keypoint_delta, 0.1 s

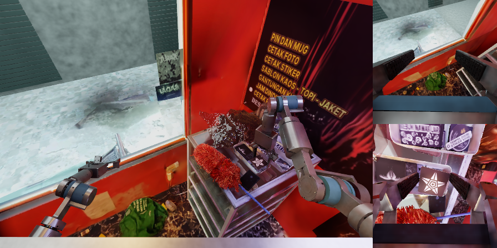R 372 759 505, 17 99 -2, 62 -13 -77, 71. L -402 784 530, -2 66 75, 100 2 0, 92. Base. Camera 1038, 0 70 71, 100 1 0

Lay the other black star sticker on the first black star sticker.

R500503500503499495497500504 L500500500500500500500500500 B500500500
